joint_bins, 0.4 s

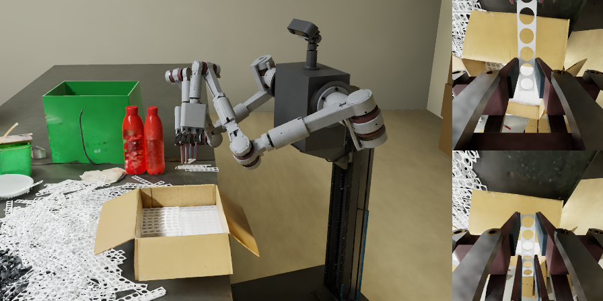R joints 155 -105 -101 -82 32 126 138, 487 10 174, 15 44 -89, -99 12 -11, 20. L joints -153 -109 149 -85 -38 139 22, 493 84 205, 18 31 -93, -98 14 -15, 20. Camera 941 1678 839, -32 -88 -34, -94 34 0

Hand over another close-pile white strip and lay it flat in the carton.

129 129 129 127 129 130 128 105 128 128 128 128 128 128 128 59
